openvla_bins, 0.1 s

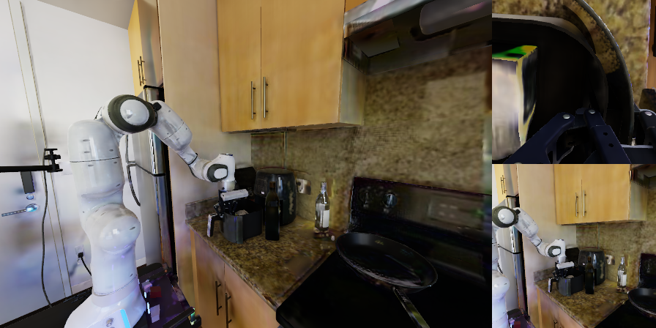R -107 292 901, -1 99 14, -85 6 -52, 29. Camera 528, -2 -99 -15

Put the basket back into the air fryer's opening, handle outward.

130 123 130 126 127 131 0
